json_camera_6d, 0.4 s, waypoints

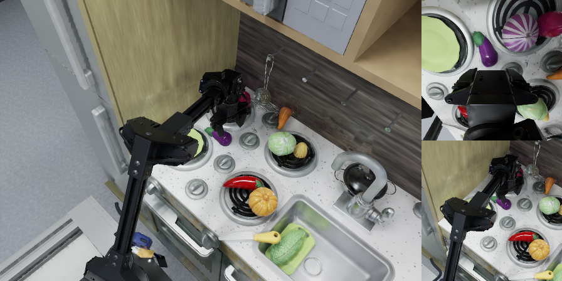R 45 -36 828, 2 57 82, 86 -43 28, 46. Camera 724, 1 -58 -82
{"arm": {"position": [0.045, -0.036, 0.828], "rotation": [-0.511, -0.702, 0.496, 0.859, -0.429, 0.277], "gripper": 0.046}}

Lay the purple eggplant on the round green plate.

{"arm": {"position": [0.042, -0.024, 0.847], "rotation": [-0.645, -0.625, 0.439, 0.764, -0.530, 0.368], "gripper": 0.046}}
